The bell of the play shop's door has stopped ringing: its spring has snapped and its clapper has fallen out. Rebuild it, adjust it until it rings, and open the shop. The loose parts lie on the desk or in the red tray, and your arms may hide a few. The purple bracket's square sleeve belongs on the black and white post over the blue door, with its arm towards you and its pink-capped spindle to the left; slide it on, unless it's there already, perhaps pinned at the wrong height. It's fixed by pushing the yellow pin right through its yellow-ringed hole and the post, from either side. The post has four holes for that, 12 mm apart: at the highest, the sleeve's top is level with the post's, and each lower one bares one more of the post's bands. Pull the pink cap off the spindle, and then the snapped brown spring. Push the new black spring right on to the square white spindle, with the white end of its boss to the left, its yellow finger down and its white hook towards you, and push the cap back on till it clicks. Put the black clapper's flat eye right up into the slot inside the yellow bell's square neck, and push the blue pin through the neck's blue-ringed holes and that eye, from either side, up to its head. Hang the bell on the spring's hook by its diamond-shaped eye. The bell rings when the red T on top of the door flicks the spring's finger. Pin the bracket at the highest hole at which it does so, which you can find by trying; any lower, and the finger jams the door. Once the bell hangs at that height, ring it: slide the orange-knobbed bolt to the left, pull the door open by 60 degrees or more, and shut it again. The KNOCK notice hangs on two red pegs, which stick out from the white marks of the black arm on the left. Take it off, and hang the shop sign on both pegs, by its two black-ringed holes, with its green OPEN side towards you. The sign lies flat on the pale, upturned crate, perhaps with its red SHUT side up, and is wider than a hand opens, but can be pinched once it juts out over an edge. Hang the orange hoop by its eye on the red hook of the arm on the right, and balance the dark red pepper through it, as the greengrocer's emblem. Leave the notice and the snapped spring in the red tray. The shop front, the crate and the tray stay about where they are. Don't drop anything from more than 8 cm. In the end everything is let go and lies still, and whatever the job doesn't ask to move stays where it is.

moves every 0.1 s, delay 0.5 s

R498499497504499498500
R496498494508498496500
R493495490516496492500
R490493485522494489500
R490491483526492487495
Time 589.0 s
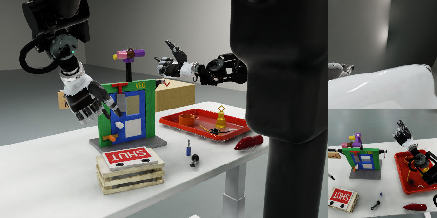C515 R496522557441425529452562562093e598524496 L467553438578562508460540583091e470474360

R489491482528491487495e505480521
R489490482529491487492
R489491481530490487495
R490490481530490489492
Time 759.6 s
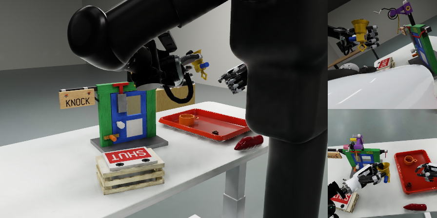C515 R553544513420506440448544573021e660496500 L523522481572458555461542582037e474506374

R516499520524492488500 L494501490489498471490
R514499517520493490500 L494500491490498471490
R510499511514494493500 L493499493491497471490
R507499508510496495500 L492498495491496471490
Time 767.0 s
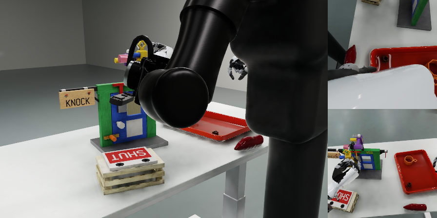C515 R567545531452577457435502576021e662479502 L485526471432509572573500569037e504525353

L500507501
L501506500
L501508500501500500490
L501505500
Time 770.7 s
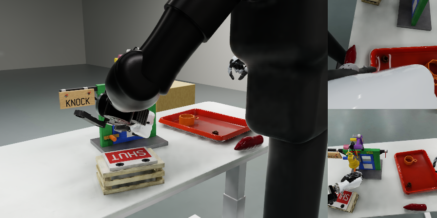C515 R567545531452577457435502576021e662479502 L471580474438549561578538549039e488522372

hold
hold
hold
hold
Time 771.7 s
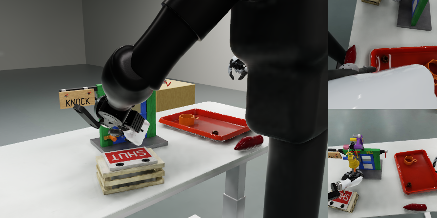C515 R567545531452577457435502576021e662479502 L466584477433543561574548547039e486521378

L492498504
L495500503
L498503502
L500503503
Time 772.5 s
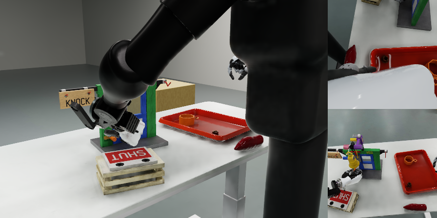C515 R567545531452577457435502576021e662479502 L462586480433543561574548547039e483519383

L495500502
L498501502
L499502503
L500502503
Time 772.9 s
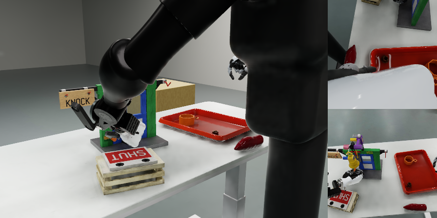C515 R567545531452577457435502576021e662479502 L463587481434543561574548546039e483519385

L500502503
L501502501499501500462
L501501500499501500462e497496503
L502501500500500500490
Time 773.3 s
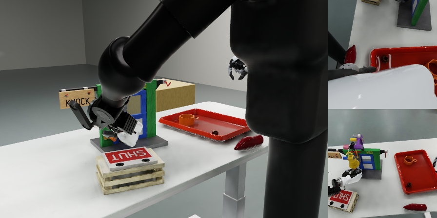C515 R567545531452577457435502576021e662479502 L461587482433543561574548547039e482518387

L502501500500500500490
L502501500500500499490
L502501500
L502501500
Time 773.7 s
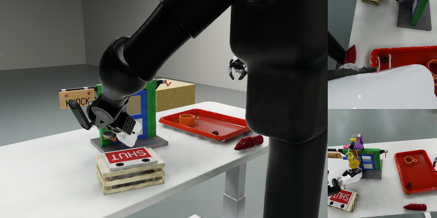C515 R567545531452577457435502576021e662479502 L460588482433543561574549547013e482518388

L502501500
L502501500
hold
hold
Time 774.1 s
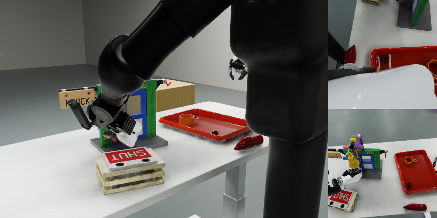C515 R567545531452577457435502576021e662479502 L460588482433543561574549547014e482517388

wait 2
L500501499
L499501499
L498501498499500501490
L497501498499498503490
L497501497501497501490
L496500496503498496490
L495501496502501495490
L500500500500500500490
L500500500500500500490
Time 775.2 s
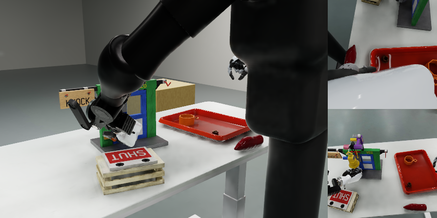C515 R567545531452577457435502576022e662479502 L460588482433543561574549547014e482517389

L498500499
L498500498
hold
L498500499
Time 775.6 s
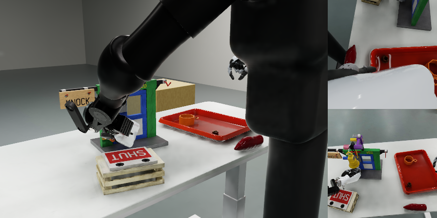C515 R567545531452577457435502576022e662479502 L459588482433543561574546549014e482518388

L497500498
L496500497
L495500496
L496500496
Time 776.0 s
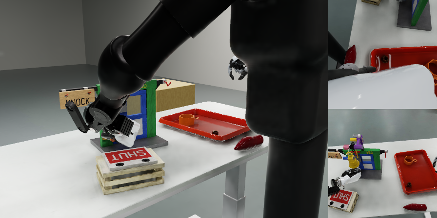C515 R567545531452577457435502576022e662479502 L459588481434544561575544549014e482518388

L496500497499501501490
L495500497500501500490e495494503
L495500497501500499490e496495503
L493499497500499501490
L495499497
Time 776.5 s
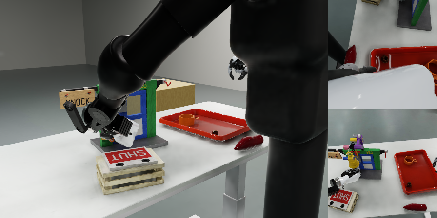C515 R567545531452577457435502576022e662479502 L458588481434544561575544550014e482517388

L495498496
L495498495500501499490
L495499496501500497490
L494500498501499499490
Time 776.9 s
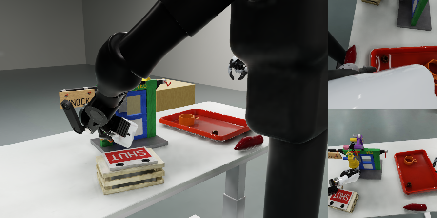C515 R567545531452577457435502576022e662479502 L457588480435544562576543549014e481516389

L496500500500499502490
L500500500500500500490
hold
hold
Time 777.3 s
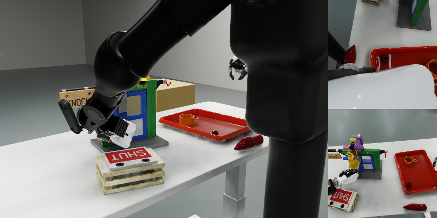C515 R567545531452577457435502576022e662479502 L456588479435544561576543549014e480516389

hold
hold
L500500500500500501526
L500500500500500501526
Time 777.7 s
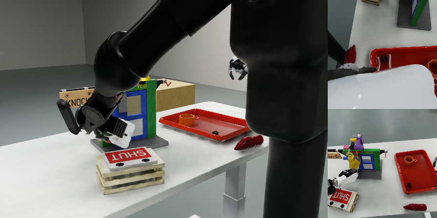C515 R567545531452577457435502576022e662479502 L455588479435545561576542550014e480516389

L500500500500500500517
hold
hold
hold
hold
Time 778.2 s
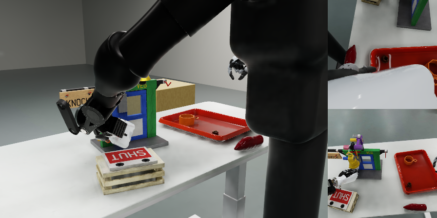C515 R567545531452577457435502576022e662479502 L455588479435544562576542550022e480516389

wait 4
L506496494
L512491489
L513489487499504507500
L511489488498507514500
L508490495495511518500
L505491501493513521500
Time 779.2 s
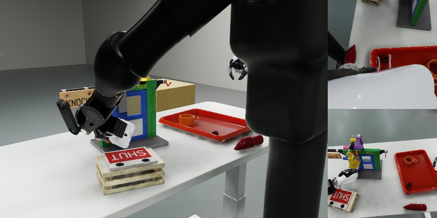C515 R567545531452577457435502576022e662479502 L456587479435544562576542550030e480516388

L499487505494514523500
L497486504494514523500
L496487502495514524500
L499488502497514524500
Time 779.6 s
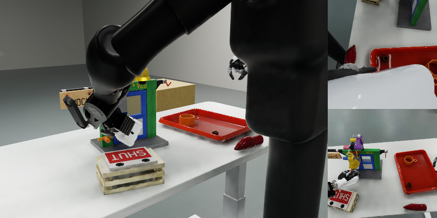C515 R567545531452577457435502576022e662479502 L461583475434537566573554543030e478513380

L503491502498514523500
L506493503498514522500
L508495503498513520500
L510496504498513519500
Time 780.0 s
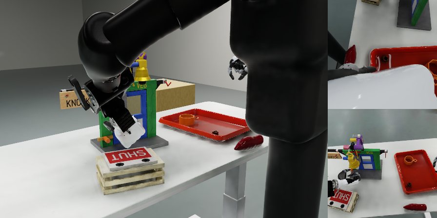C515 R567545531452577457435502576022e662479502 L461580475439523576557579523030e475508380

L511498504498513518500
L512498505498513517500
L510499505497509512500
L506500504497506508500
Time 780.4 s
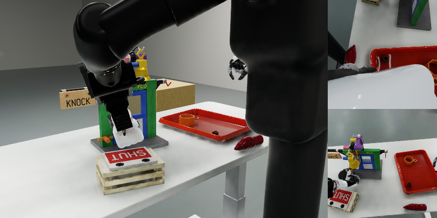C515 R567545531452577457435502576022e662479502 L462577476451507587531595510030e473504381

L504500502499504504500
L502500501
hold
hold
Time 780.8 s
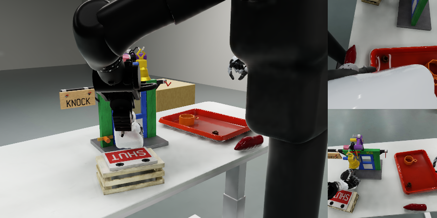C515 R567545531452577457435502576022e662479502 L465577477466500594507600503030e472503383

hold
L500501503
L499500506499499500500
L499500507
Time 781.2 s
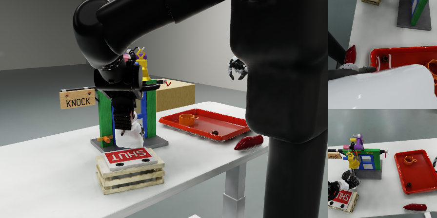C515 R567545531452577457435502576022e662479502 L466577478470500595502600501030e472503385

L499499507
L498500506
L499500506
L499499505
L499499505
L498500504
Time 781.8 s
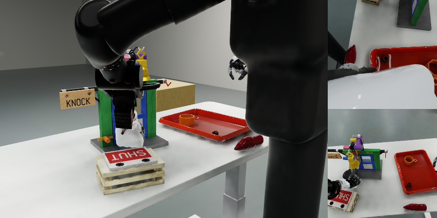C515 R567545531452577457435502576022e662479502 L466577480470500595502600500030e472503386

L499500504
L499500504
L499500503
L499500503
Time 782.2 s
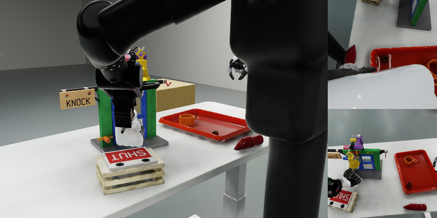C515 R567545531452577457435502576022e662479502 L466577482470500595502600500030e472503388

L499499503
L499499504
L499500504
L499500504
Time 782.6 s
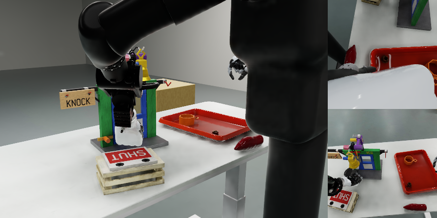C515 R567545531452577457435502576022e662479502 L465577483470500595502600500031e472503389

L499500504
L499499503
L500499502500499500478
L500500501500499500478
